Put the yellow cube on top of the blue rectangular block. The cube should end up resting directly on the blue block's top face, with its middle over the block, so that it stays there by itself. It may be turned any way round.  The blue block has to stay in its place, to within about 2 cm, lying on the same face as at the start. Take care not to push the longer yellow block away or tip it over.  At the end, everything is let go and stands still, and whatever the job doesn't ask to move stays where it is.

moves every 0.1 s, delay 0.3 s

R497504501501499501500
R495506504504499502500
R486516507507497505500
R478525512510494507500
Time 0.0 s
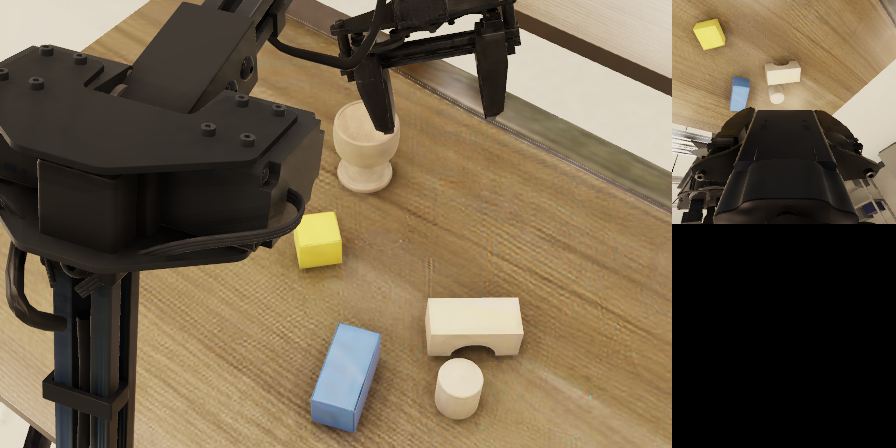C553 R513605349521592467402522499051

R472535514514491511500
R468539515518489514500
R474537511515490513500
R480534509513491510500
R489528507510495506500
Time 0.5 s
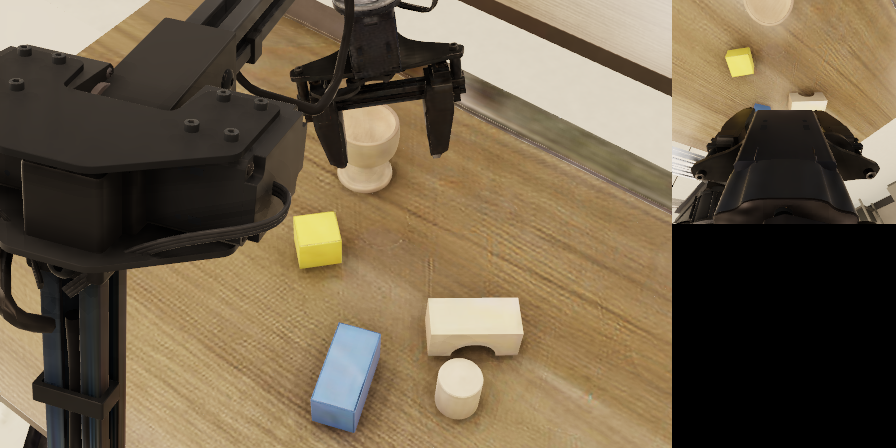C553 R502622355510598485401509491051

R494525503505498504500
R498517503503499502500
R500512502
R500505503
R500500503
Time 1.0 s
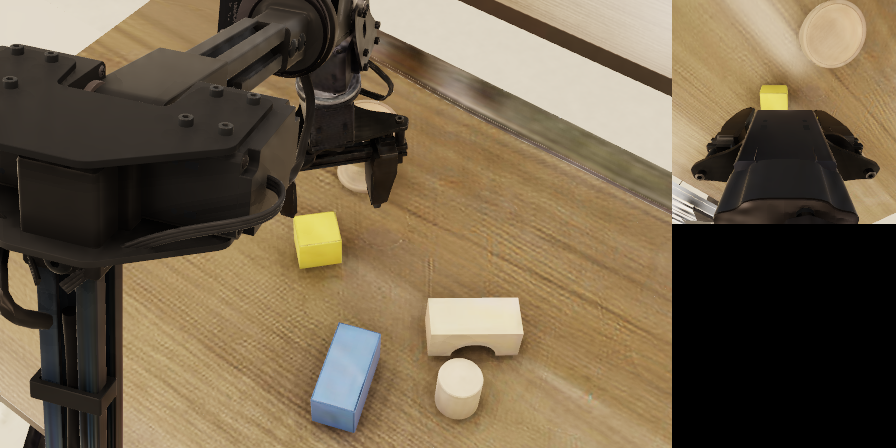C553 R497635357502600498401501483051

R501498503
R501498503
R500498503
R501498503
R501498502
R501499501
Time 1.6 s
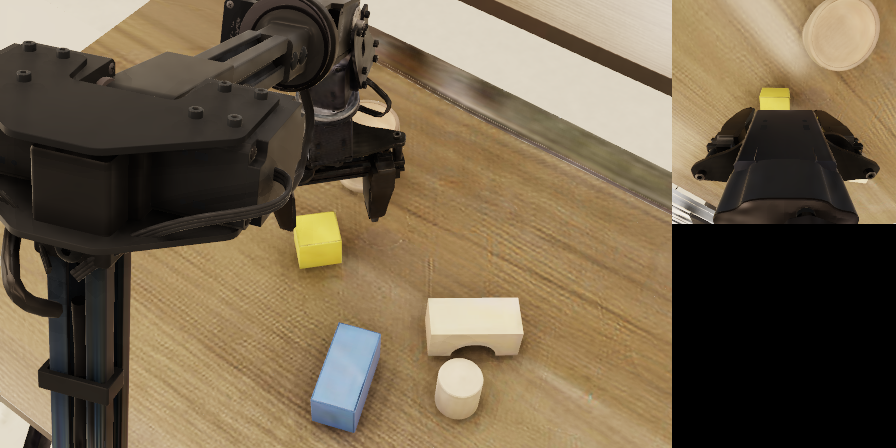C553 R496637357502600498402501483051

hold
hold
hold
hold
R497504501
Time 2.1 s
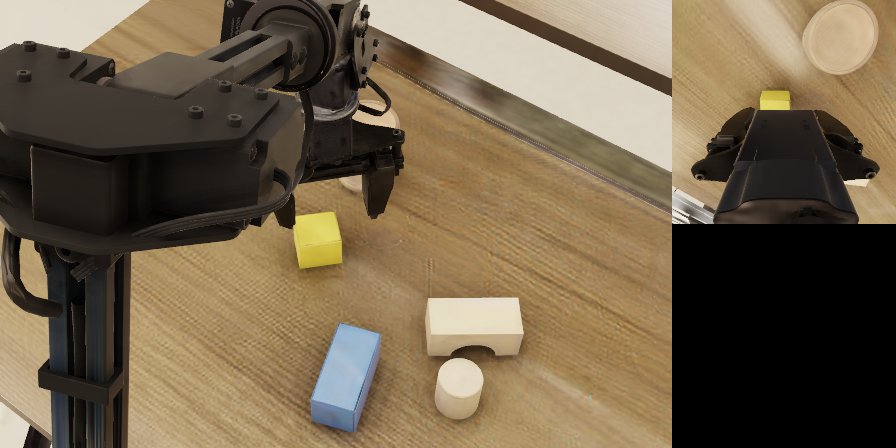C553 R496637357501600499402501482051

R494508501
R494515501
R493522501
R494523499
R496520498
R498513499
R498509499
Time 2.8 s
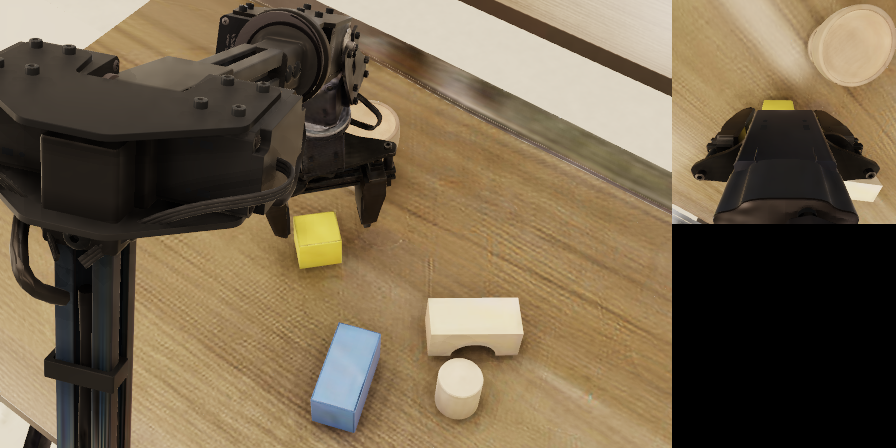C553 R495643358502600501402502481051

R499505499499501501460
R498503499499501501460
R499502500499501500463
R499502499499501500471
R499502499499501500471
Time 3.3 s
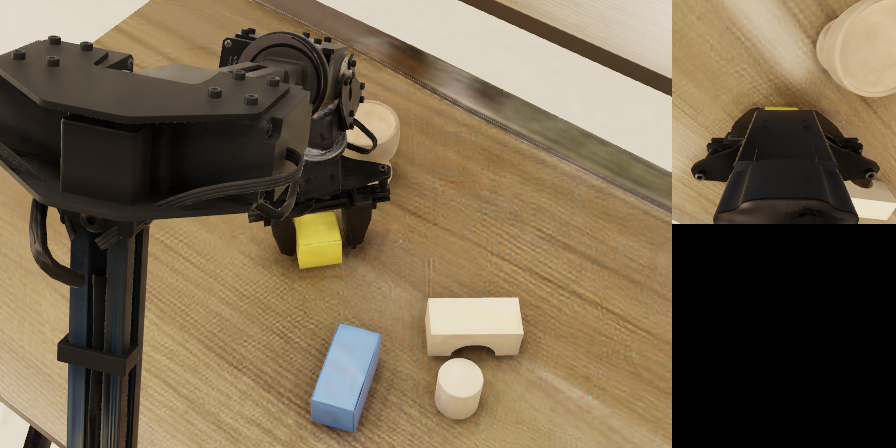C553 R494647358501600500402501482031

R499502499499501500471
hold
hold
hold
hold
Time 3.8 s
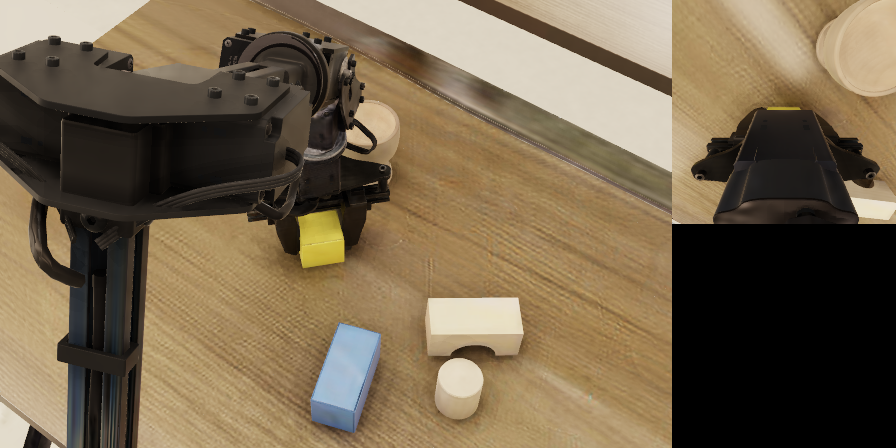C553 R494647358501600500402501483031

R500494500
R501487502
R502472497500503500490
R503458492501507500490
R508455475503516499490
R513460458504524498490
R516475447503526499490
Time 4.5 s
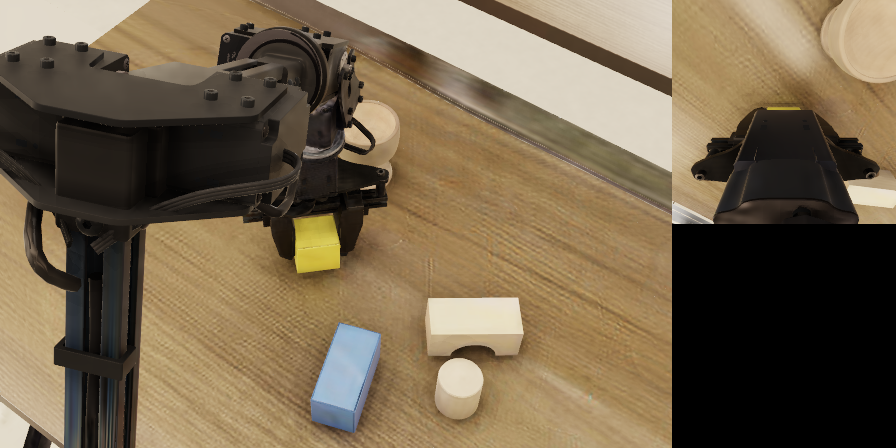C553 R493641356499600496401499487031

R518485447503526499490
R516497457503520499490
R514504468503513499490
R510507484502507499490
R506507494502504499490
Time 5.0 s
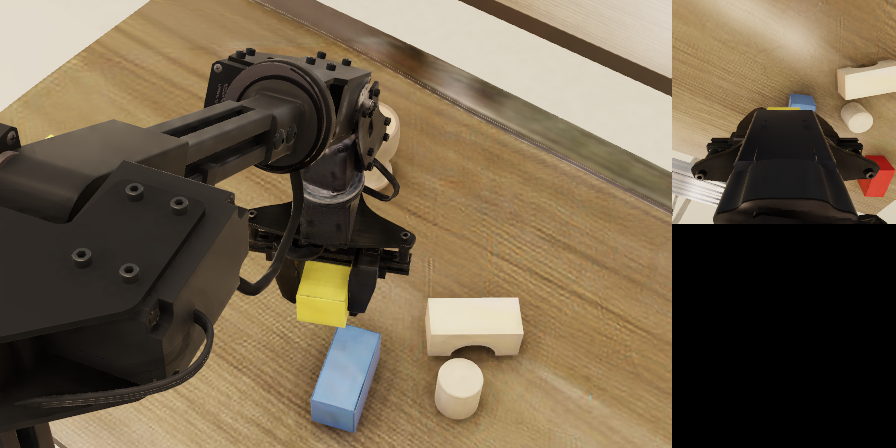C553 R497633333499600496403500524031

R503503500502502499490
hold
R502498500
R502498500
hold
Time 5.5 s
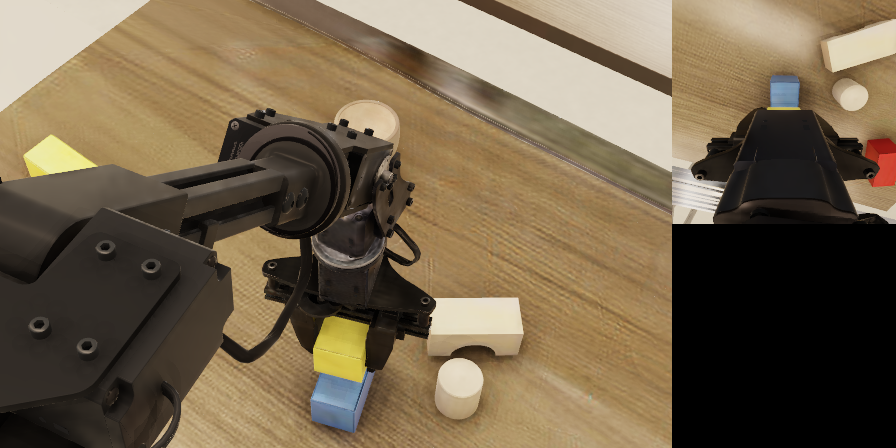C553 R499635329501600498404501529030

hold
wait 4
R500503500
R499506500
R499508500
R500509499
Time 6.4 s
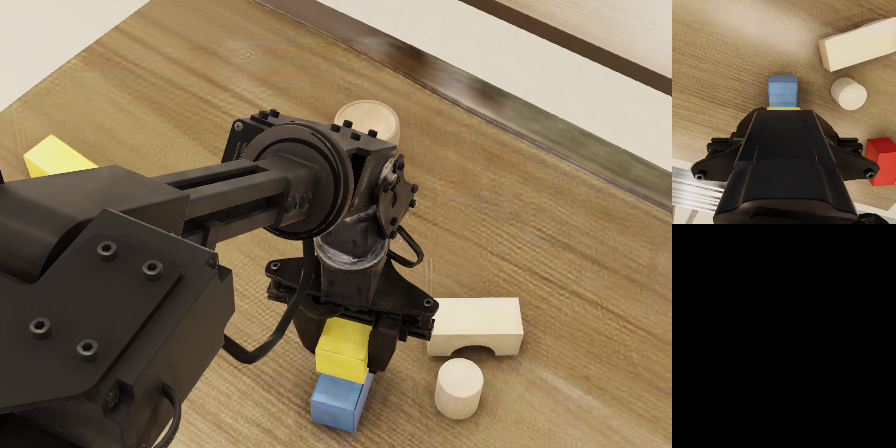C553 R500635329501600499405501530030

R499509499
R499507499
R499505499
R500503500
R500502500
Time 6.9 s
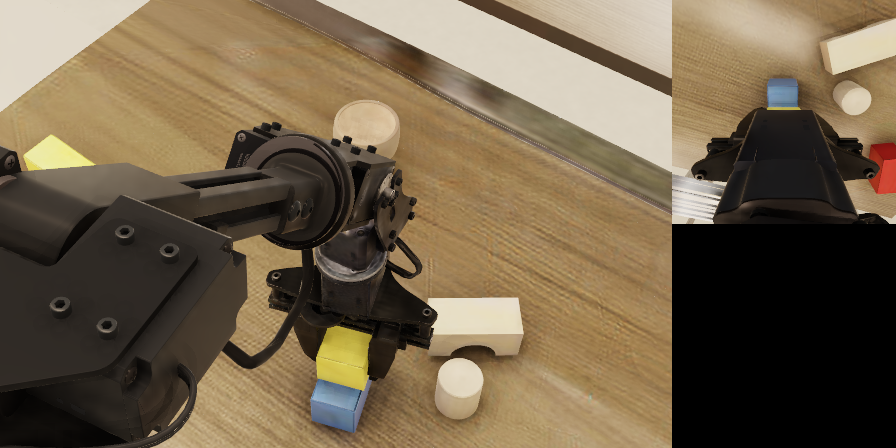C553 R500638329501600500405501531030

hold
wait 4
R500501500500500500515
R500501500500500500515
R500500500500500500512
hold
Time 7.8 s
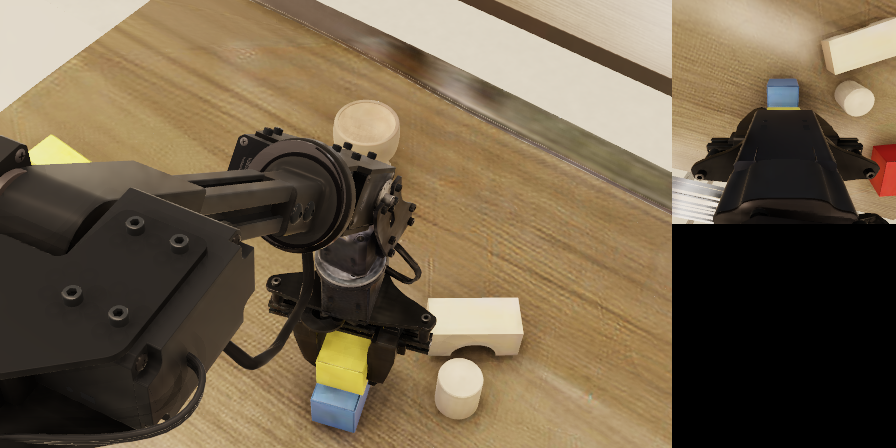C553 R500639329501600499405501531031

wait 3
R500492500500500500507
R500484500500500500507
R500468500
R501454501
R503458504503500498500
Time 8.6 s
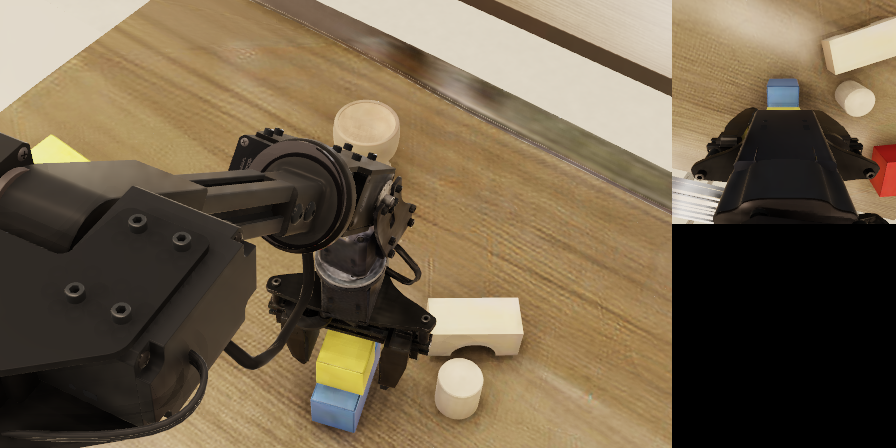C553 R499638328500600497405501531050

R502469504503500498500
R502484502
R501492502
R501496501
R501496500
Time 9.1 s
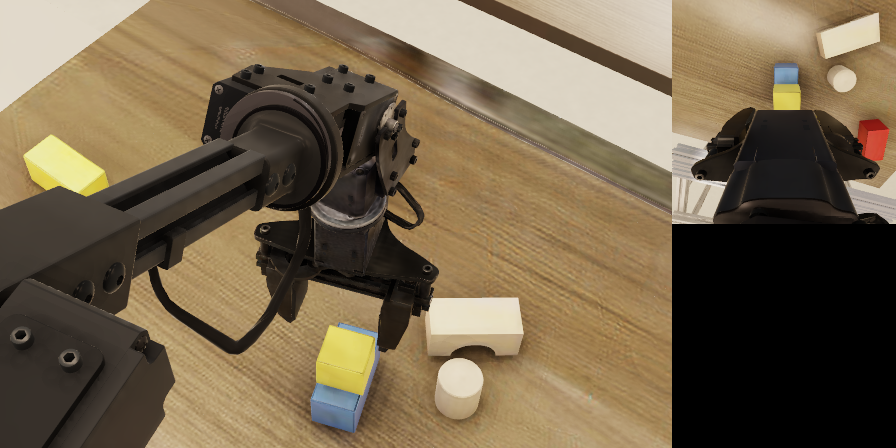C553 R499624328499600497405500531050

R501496500
R501496501
R501497501
hold
hold
hold
